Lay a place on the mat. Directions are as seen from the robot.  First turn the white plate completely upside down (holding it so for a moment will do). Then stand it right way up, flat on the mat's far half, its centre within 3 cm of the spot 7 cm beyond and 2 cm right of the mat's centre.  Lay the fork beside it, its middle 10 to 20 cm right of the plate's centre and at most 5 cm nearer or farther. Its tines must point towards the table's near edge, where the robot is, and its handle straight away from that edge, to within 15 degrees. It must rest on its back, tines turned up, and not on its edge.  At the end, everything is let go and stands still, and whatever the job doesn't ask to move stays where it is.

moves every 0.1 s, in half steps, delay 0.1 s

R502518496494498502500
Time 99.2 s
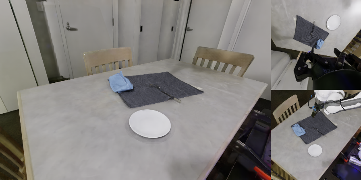C527 R522486369484596523435507425088e630403287

R501536490487498507500
R502572480473496514487
R502602474461492519487
R503630468452490524479
R501644466446490529489
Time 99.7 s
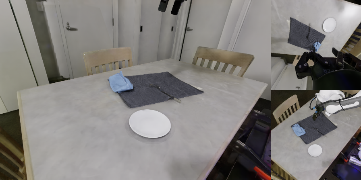C527 R523496366478597509436493424075e629403290

R501652464444490531480
R499652464446490531489
R497652466446490531480
R495652468448490530488
R495652466446488529479
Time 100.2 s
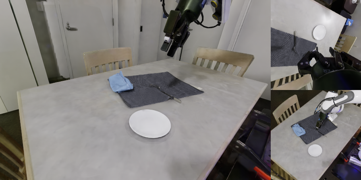C527 R525524357461588473444454431050e620404303

R493652466444488529489
R488642475446488529481
R485634483448490530490
R482608496458492526488
R480584502468494521500
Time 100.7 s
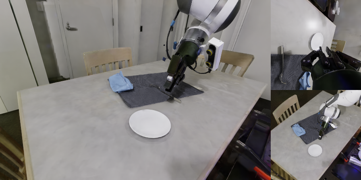C527 R527551348452567443457426448025e600412322

R479546508481496516500
R475516510489498513500
R475494510495500510500
R477484508497502508500
R481482508499502508500
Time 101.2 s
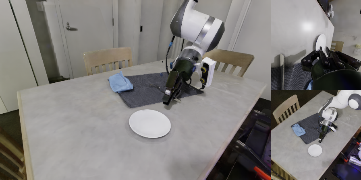C527 R527561348450558436462419455022e591422333

R484484505497502506500
R490486505499502506500
R494492502
R498496502
hold
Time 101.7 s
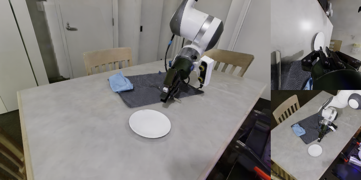C527 R525559349448556436464417457022e591422333

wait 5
R502514500
R502528500
R502546500
R504558500
R502562502
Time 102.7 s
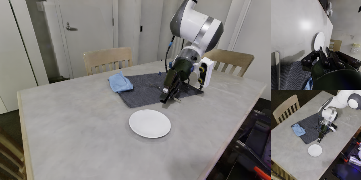C527 R525561348447555436465417457022e591423334

R501560508
R497554510
R497548512
R497540512
R497536512
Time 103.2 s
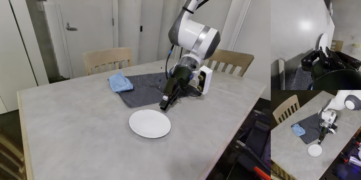C527 R525567348447554435466416458022e588427337

R497536510
R497532510
R499534510
R499536510
R499534510
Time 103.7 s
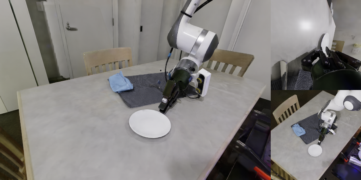C527 R525570348447554435466416458022e586429339

R499530508
R499524508
R499522508
R499520510
R501520510
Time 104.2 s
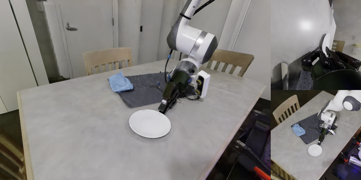C527 R525571348447554435466416458022e586430340

R501518508
R500512504
R500512502
R502512502
R502512502
R502504502
R502498502
R498498494
R491498489
R486500481
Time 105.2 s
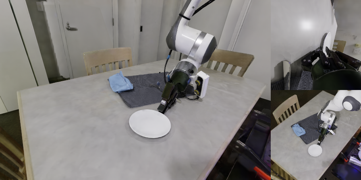C527 R524572349447555436465417457022e586431340

R484500477
R488500479
R492500479
R494502478
R494502476
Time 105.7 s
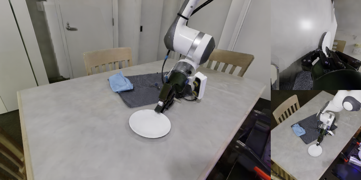C527 R521572347447555436466417457022e585431339

R496502476
R498502478
R500502478500498496495
R502504480500498494495
R502504480500498494489
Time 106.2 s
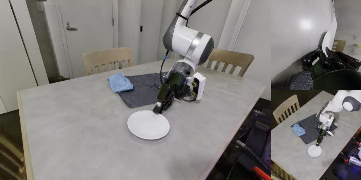C527 R520573345447555436466417456019e585431339

R502502482500500496493
R503500484500500496484
R503496486498500496490
R505496486498500496491
R505494488498500498494
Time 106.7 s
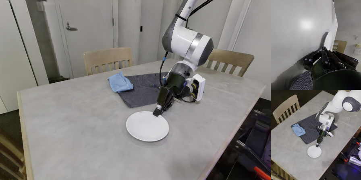C527 R519574345447556436466417456006e584431339

R505494488498500498495
R505494490498500498495
R505494492
R506494496
R506494498
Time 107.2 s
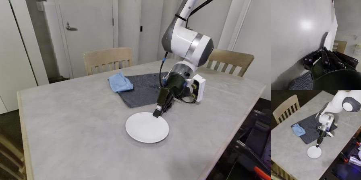C527 R519574343448556436465417457006e584431338

R506496500
R504496502
R502496502
R500496502
hold
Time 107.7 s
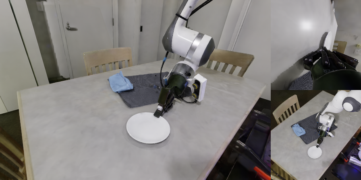C527 R520573343448556436465417457005e584430338

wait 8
R498482500
R498466500
R500436504506498496495
R507412507509498489495
R513390517524498476495
R516378525537500465496
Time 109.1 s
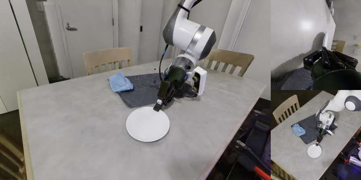C527 R519566344449558436463418456004e588425333

R519368535552500453496
R521362536562502447496
R523364540566502444496
R524372544568504444496
R524386550568504444496
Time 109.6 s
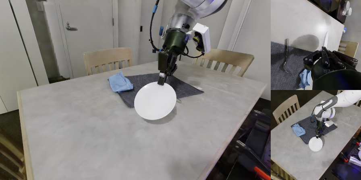C527 R522543352475587458443452434004e602409315

R521398556568504446496
R515410561568504446496
R509414559566502444496
R505418562565502442496
R499422562563500441496
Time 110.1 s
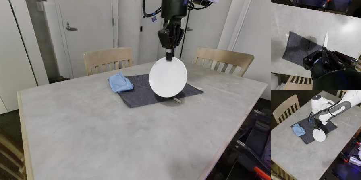C527 R529524362511599500434508425004e612405305

R495426565563500441496
R491434565563500439496
R485440565563500439496
R483446564563500437496
R481450562563500437496
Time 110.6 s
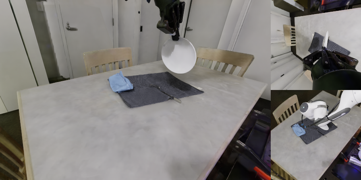C527 R535509372547580538446560440004e605407305

R479450562563500437496
R479452560561500437496
R479454558561500437496
R480456554561500435496
R480458554561500435496
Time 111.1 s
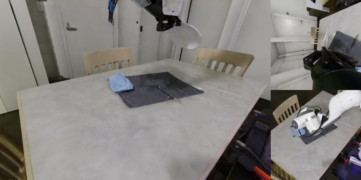C527 R537497383570535562477594473004e587415307

R482460552561500435496
R482462550561500437496
R482468544553502443496
R481474536548502448496
R480482526535502461496
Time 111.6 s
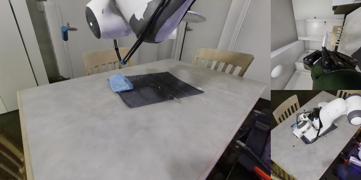C527 R539488393574482565514598512004e572427309

R479490518526502470496
R479498508514502481496
R478502502507502487496
R478506498501500492496
R478510498
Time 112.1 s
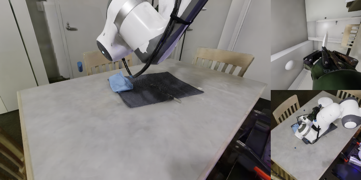C527 R539484396570462560528593526004e566433310

R480510498
R482512500
R484512499
R488510501
R492506501
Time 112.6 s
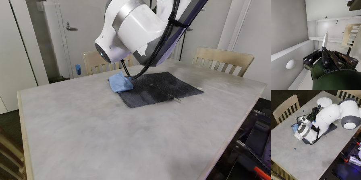C527 R537485396569461561528592527004e565435310

R496502500
hold
hold
R502496500
hold
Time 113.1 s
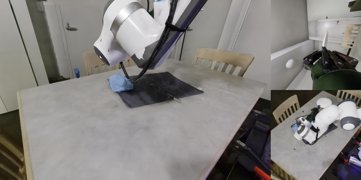C527 R536486396569460560530592526004e563436310

hold
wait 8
R504502500
R504502500
R504502500
R504502502
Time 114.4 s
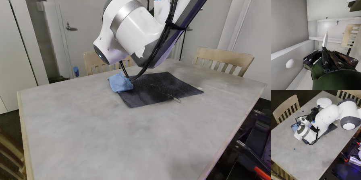C527 R536485396569461561530592526004e564436310

hold
hold
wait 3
R499506506497500508496
R499512510491500515496
R498524520482500530496
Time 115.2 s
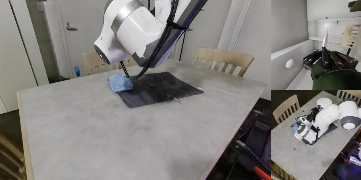C527 R537485396569461561530592525004e565435310

R498536528474502544496
R501548536461504561496
R500554542454506574496
R498558544451506580496
R496560545449506585496
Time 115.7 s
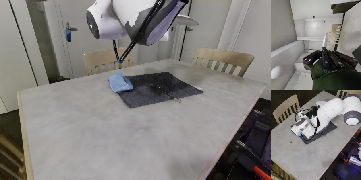C527 R537492402575493566504600506004e571429313

R494564543449506585496
R491566541449506583496
R493570539449504581496
R493572537446502579496
R493574533446502577496
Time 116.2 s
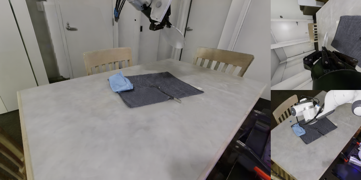C527 R536502412565551556454585476004e585418318

R491572533446502577496
R489572531448502579496
R487572533448502579496
R485574535448502579496
R483574538450502578496
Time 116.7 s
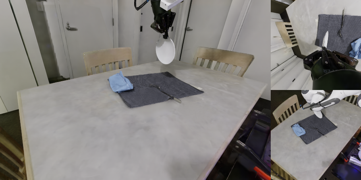C527 R536516420530590531422542454004e598414323

R479578542451502580496
R476582546453502580496
R470590555452504578496
R467598563452504578496
R464604571452504578496
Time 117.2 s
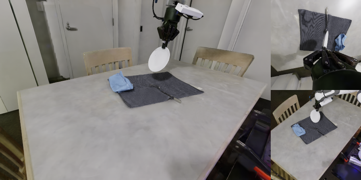C527 R536529424483598498415484450004e605416333

R458608580453506580496
R458610580452506578496
R458610580452506576496
R460604572459504568496
R461598567465504559496
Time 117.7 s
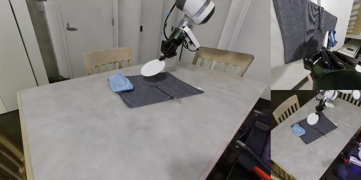C527 R535548432443577472432437463004e611433355

R464584555474504544496
R466572545481506534496
R471558535488506523496
R474550526491506517496
R480544520493504511496
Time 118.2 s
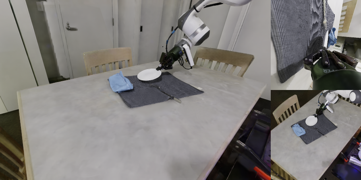C527 R533562437429560463446420473004e616453369

R485544517495504508496
R489546515495504508496
R491548513495504506496
R491540513495504506496
R493534513497504506496
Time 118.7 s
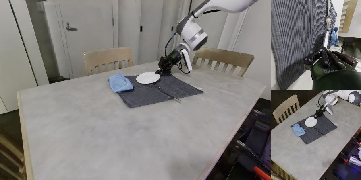C527 R532567437428558463448419473004e616458371

R493532513496506504496
R493530513496506504496
R493530513496506504496
R493530513496506504496
R495528512496504502496
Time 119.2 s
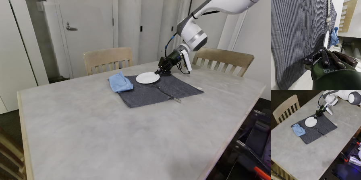C527 R531568438427557463449418474004e616459372

R497524508
R499516506
R500508504
hold
hold
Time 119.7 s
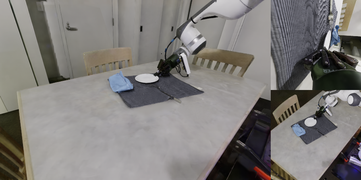C527 R531571439425555463451416476005e616464373

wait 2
R504498498
R504498496
R504498496
R504498496
R504498496
R504498496
R504498496
R504498496
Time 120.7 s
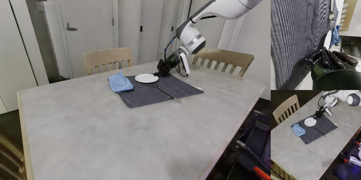C527 R530572439426556463450417475005e615464373

R504498496
R504498496
R502498498
hold
hold
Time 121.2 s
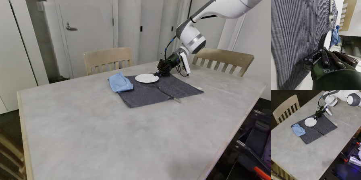C527 R531571439426556463449417476005e615463373

hold
hold
hold
R498500500500500502517
R498500500500500502517
R498500500500500502517
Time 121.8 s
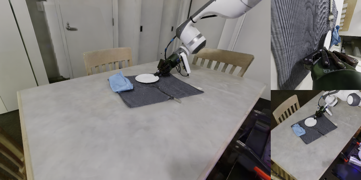C527 R531571439426556463449417476009e615463373

R498498502500500502508
R498496504
R498498502
R498498504
R498498504
R498498502
R498498504
R498498504
R509498509
R519498514
R532500517
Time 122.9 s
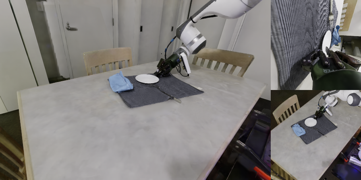C527 R532571439426556463449417476022e615463373

R538500519
R542492517
R541484513
R536450503502494498500
R532416493503492494500
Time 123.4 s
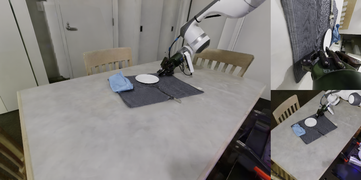C527 R537570444424556466449417477022e618461372

R523406444514488477508
R517408396523486458508
R512434351529486441513
R509458323536486431506
R516478308538486427509
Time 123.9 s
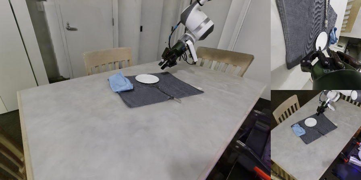C527 R537556437435569470440428464033e616443364

R526490305540488426500
R532498311540488428500
R535502320540488430500
R533504339537490435500
R528504357533490441500
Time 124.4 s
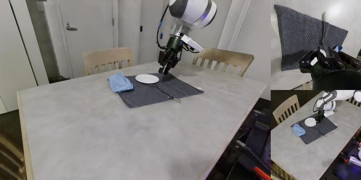C527 R535556405474595485422470444040e603420339

R525502392526494456500
R524500424521496468500
R523498462514500481500
R523496488509502489500
R520494502506502496500
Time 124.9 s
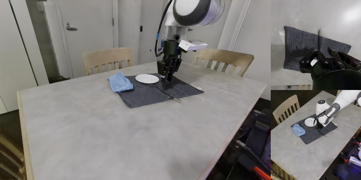C527 R536558386499600498422498437040e599414325

R517494507
R514496503
R512496501
R508496497
R504496498
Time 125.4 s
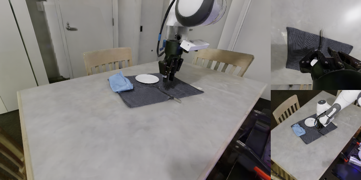C527 R538557387500600499422499438040e599414325

R502496498
hold
hold
hold
hold
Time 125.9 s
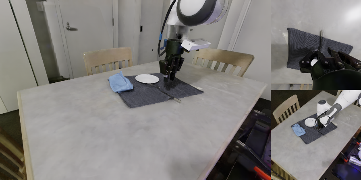C527 R538557386500600500421500438040e600413324

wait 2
R498518502
R496532502
R494554504
R495568506498498500500
R493574509
R493566511498496498500
R491556513500496498491
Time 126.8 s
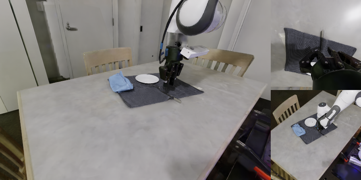C527 R539564386500600500422500438040e597416327

R489544515500496500491
R487536515500498500492
R487534513
R489532513
R489528513
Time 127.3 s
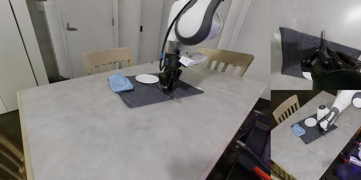C527 R539570386500600500422500437030e594419330

R489528513
R489528513
R489524513500498500492
R489520513500498500492
R489516511500498500493
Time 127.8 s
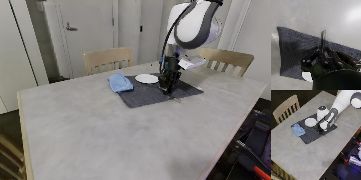C527 R539573386500600500422500437025e592420332

R489514511
R491512511
R491512511
R495510506
R496506504
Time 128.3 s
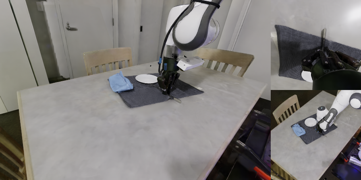C527 R538574387500600500422500437022e591422333

hold
hold
R502496500498500500495
R504496498498500500495
R504496498
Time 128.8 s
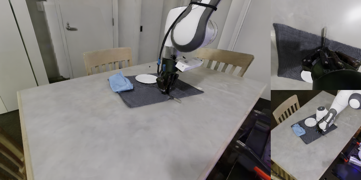C527 R537575388500600500422500437019e591423334

R504496498
R504496498
R504496498
R504496496
R504496496
R502496496
R501496494
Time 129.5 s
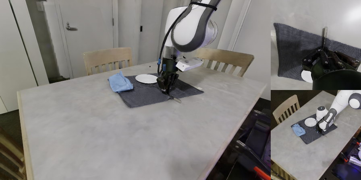C527 R538575388500600500423500437016e591423334

R500496494500500500495
R498496494500500500495
R498496494
R500498494
R500500496
